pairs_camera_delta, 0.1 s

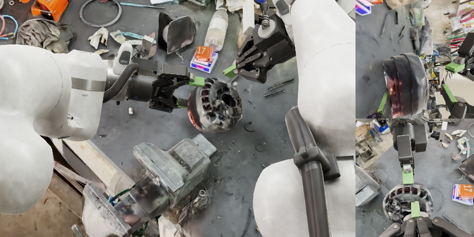R 117 -102 1003, -70 39 60, -2 -85 53, 0. L 49 -57 1055, 97 14 21, 25 -52 -82, 88. Camera 956, 0 -53 -85

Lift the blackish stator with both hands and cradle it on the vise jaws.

R: position x=+0 y=+0 z=+0 rotation rx=+0.0 ry=+0.1 rz=+0.0 grip=+1 | L: position x=+5 y=-4 z=-9 rotation rx=+0.2 ry=+2.5 rz=-1.6
